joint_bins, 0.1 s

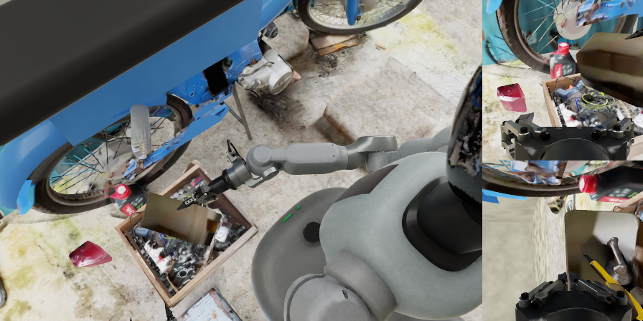R joints -36 80 -26 84 113 -26 16, 414 286 330, 22 93 -29, -6 -29 -96, 3. L joints 127 -59 -78 -101 -37 1 43, 235 520 315, 79 -20 -58, -25 -97 -1, 97. Camera 101 295 1281, 31 -25 -92, -63 -77 0

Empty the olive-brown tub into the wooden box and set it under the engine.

126 129 129 121 137 126 119 0 128 128 128 128 128 128 128 255
